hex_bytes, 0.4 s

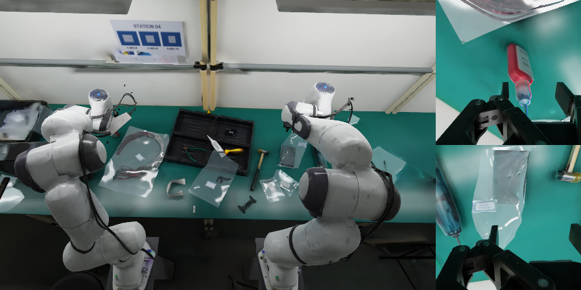R 408 965 638, 2 100 8, -98 0 18, 83. L -570 1064 722, -27 94 19, -58 -1 -82, 58. Camera 1189, 2 87 50, 100 -2 0

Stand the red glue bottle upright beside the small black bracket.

8008008008008008001028037FE82B800800800582
